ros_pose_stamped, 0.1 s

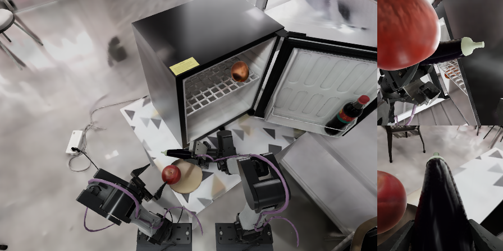R 293 62 105, 20 91 -36, 97 -15 16, 44. L 197 184 129, 77 -63 -15, 64 70 32, 89. Camera -94 37 962, 53 2 -85, 0 -100 -2
right_pose: {position: {x: 0.2929, y: 0.0618, z: 0.1051}, orientation: {x: -0.595, y: -0.569, z: -0.472, w: 0.315}}
right_gripper: {position: 0.0444}
left_pose: {position: {x: 0.1974, y: 0.1839, z: 0.1288}, orientation: {x: 0.368, y: 0.663, z: -0.115, w: 0.641}}
left_gripper: {position: 0.0893}

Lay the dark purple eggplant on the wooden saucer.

right_pose: {position: {x: 0.2883, y: 0.0626, z: 0.0770}, orientation: {x: -0.618, y: -0.562, z: -0.439, w: 0.332}}
right_gripper: {position: 0.0389}
left_pose: {position: {x: 0.1974, y: 0.1839, z: 0.1288}, orientation: {x: 0.368, y: 0.663, z: -0.114, w: 0.642}}
left_gripper: {position: 0.0896}
